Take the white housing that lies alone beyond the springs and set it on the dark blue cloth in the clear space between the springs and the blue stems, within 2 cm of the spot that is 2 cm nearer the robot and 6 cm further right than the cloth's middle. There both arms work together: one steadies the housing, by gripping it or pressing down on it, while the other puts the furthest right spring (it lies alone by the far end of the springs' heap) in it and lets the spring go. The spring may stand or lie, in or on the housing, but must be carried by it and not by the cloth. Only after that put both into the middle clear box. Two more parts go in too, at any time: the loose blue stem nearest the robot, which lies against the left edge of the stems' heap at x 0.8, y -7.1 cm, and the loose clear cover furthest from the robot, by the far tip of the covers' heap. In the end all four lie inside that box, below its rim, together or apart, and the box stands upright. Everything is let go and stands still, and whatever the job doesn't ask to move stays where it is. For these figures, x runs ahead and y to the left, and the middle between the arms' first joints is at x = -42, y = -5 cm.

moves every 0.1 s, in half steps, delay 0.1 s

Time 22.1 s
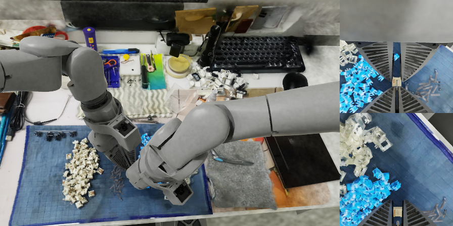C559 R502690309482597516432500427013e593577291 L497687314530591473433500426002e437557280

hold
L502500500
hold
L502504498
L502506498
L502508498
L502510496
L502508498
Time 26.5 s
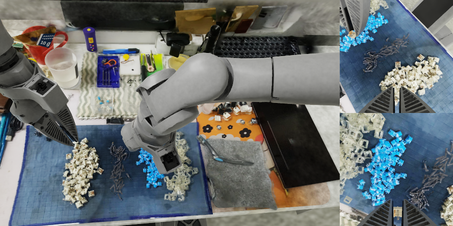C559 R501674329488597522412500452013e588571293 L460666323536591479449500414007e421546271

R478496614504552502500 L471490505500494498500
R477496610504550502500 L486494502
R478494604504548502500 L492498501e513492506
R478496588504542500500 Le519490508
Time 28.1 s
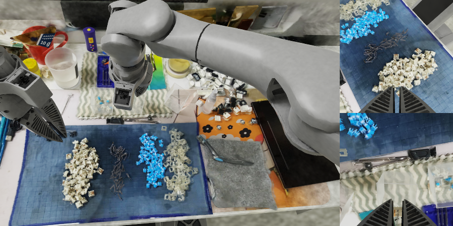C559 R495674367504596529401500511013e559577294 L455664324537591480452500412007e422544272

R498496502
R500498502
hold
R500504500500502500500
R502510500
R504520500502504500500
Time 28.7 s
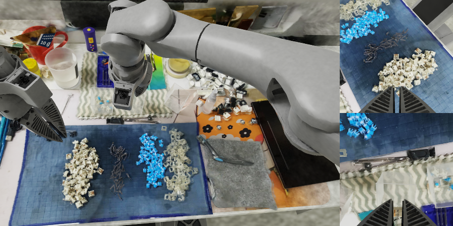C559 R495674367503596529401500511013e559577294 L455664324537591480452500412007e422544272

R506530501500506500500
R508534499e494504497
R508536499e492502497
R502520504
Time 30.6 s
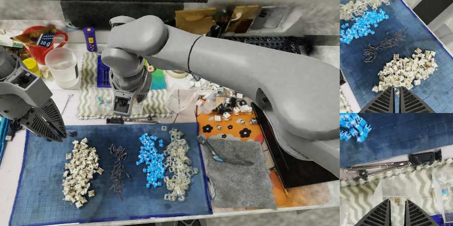C559 R496681367504596529401500514021e558580293 L455664324537591480452500412007e422544272

R498502496
R498502496
R498490496
R498480498
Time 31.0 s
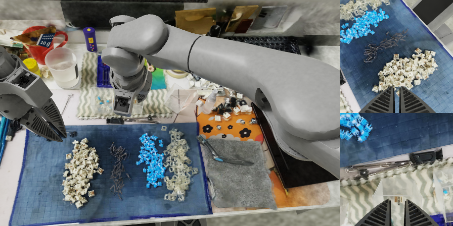C559 R496682367505596529401501514020e557580293 L455664324537591480452500412007e422544272

R500464502
R500452504
R511458495498500502500
R524466487494498503500e537458510
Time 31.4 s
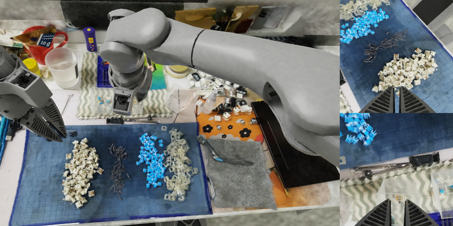C559 R496677365505596527401501514020e560576294 L455664324537591480452500412007e422544272

R545478475488496503500e549460510
R556484472484494502500
R565496465479496504500
R571506460477496503500
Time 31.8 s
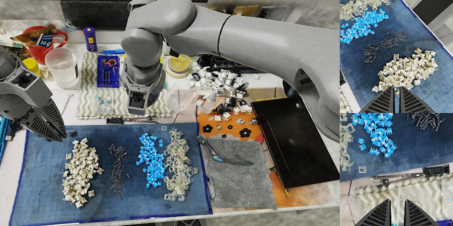C559 R504674358502599517401500511020e568571295 L455664324537591480452500412007e422544272

R571518460480496502500
R565530463482496502500e532502498
R548540471486496500500e516508498
R528536485492498501500
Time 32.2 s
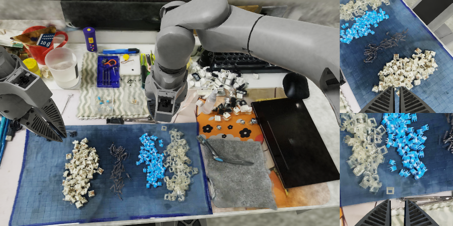C559 R517679350501600503400500507020e576572295 L455664324537591480452500412007e422544272

R509526493
R506524497
R504514502
R502506502
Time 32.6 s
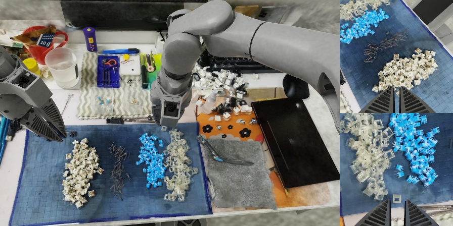C559 R519684348500600500400500507020e577574295 L455664324537591480452500412007e422544272

hold
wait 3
R502506502
R502510500
R502518498
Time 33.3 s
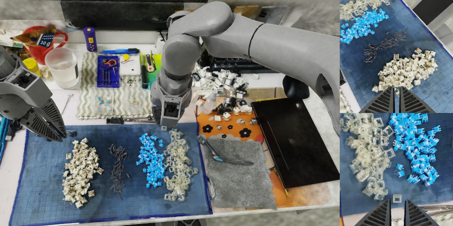C559 R519684348500600500400500507020e576575295 L455664324537591480452500412007e422544272

R500522500
R500524500
R500526498
R500518498
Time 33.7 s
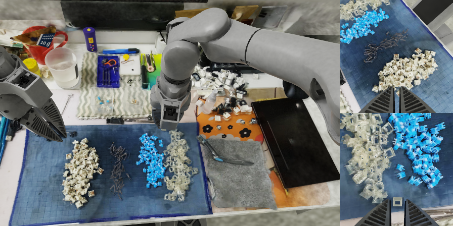C559 R519689348500600501400500507020e575577295 L455664324537591480452500412007e422544272

R500512500
R500504500
hold
hold
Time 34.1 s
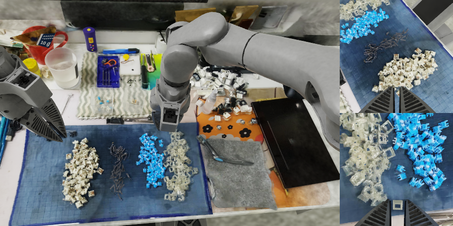C559 R519691348500600500400500507020e575578294 L455664324537591480452500412007e422544272

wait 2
R500500500500500500495
R500500500500500500495
R500500502500500500495
R500500502500500500495
R500500500500500500495
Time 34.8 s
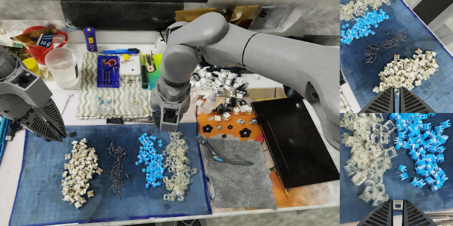C559 R519691348500600500400500507013e575578294 L455664324537591480452500412007e422544272

R500500498500500500495
R500500500500500500495
R500500502500500500495
R500492502500500500508
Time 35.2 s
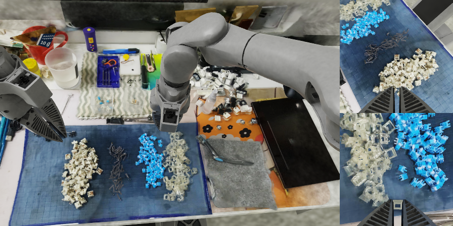C559 R519691348500600500400500507012e575578294 L455664324537591480452500412007e422544272

R500484500
R498466502
R495450507
R477440521508502501500
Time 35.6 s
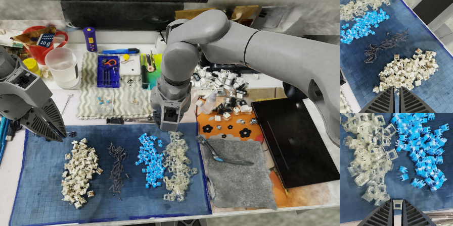C559 R520688348500600500400500507012e575576295 L455664324537591480452500412007e422544272

R460438532514504500500
R444442546520506498500
R433448553524504499500
R427464556524504499500
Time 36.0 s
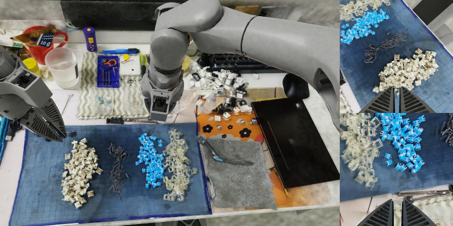C559 R512678354501600509400500510012e573571295 L455664324537591480452500412007e422544272

R427476556524506499500
R434490549522506499500
R443502540518504498500
R461516524510502499500
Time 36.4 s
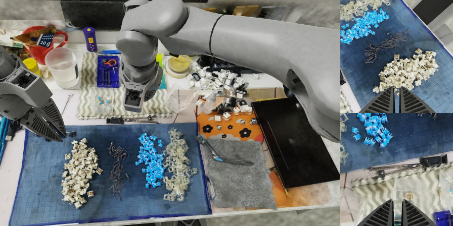C559 R500674364504597525401500513012e564570295 L455664324537591480452500412007e422544272

R477524511506500499500
R489530505e482510496
R496530502
R494520501
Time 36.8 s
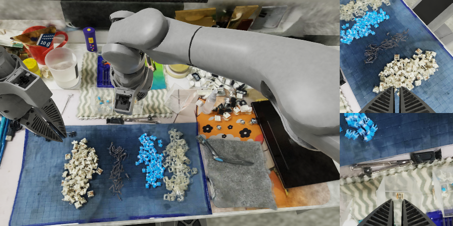C559 R496679367505596529401501513012e558574294 L455664324537591480452500412007e422544272

R496514502
R500510500
hold
hold
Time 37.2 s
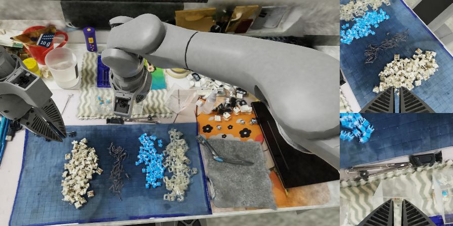C559 R496681367504596529401500513012e557575294 L455664324537591480452500412007e422544272

hold
hold
R500500502500502500514
R500500502500502500506
hold
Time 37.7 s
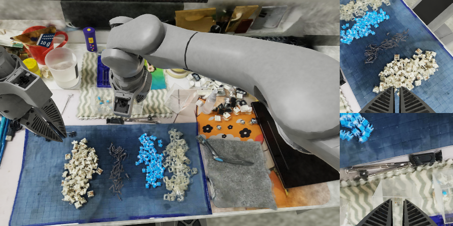C559 R496682367504596529401500514018e557575294 L455664324537591480452500412007e422544272

hold
hold
hold
hold
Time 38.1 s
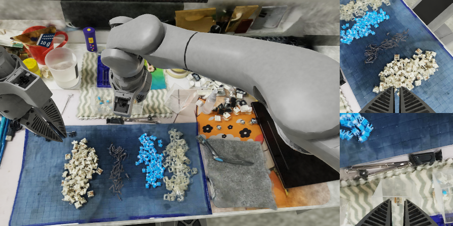C559 R496682367504596529401500514018e557575294 L455664324537591480452500412007e422544272

R500490498
R498480496
R498464498
R498452500
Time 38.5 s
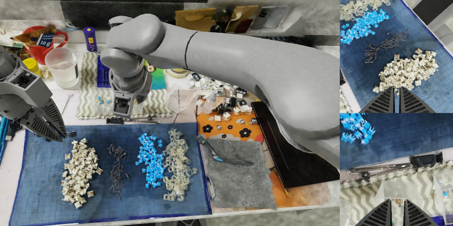C559 R496680366505596529401501514018e557574294 L455664324537591480452500412007e422544272

R500458480498514502500
R504468462494528503500
R510480435489548505500
R514488415487562507500
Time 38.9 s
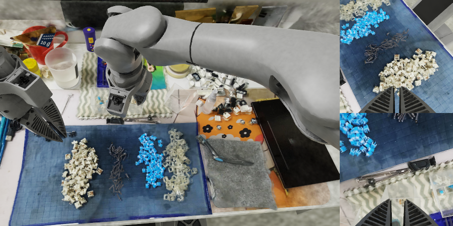C559 R497675359507597524404500528018e560569295 L455664324537591480452500412007e422544272

R517498393487574509500
R522504386487580511500e526476503
R524518382486582512500e534492502
R525526394492580513500
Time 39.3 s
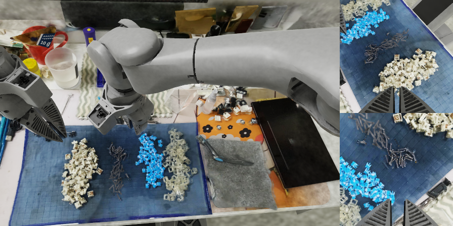C559 R499676336509599508431500573018e565568295 L455664324537591480452500412007e422544272

R524536402494572513500
R529546407493562511500
R522540436495540507500
R519534458496524504500
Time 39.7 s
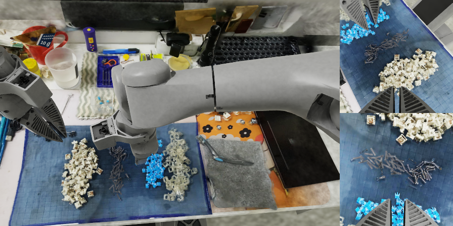C559 R502681319501600502472499596018e572576295 L455664324537591480452500412007e422544272

R506518481498510502500
R505508493
hold
hold
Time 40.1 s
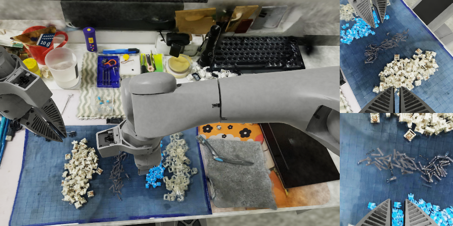C559 R504684315500600500479500598018e575582294 L455664324537591480452500412007e422544272

hold
R500504502
R500508500
R500516500
R500522500
R500524502e496496502
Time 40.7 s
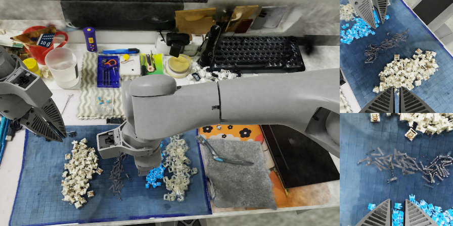C559 R504686314500600500479500598018e575583294 L455664324537591480452500412007e422544272

R500524502e496490502
R495510509
R495506505
R498502504
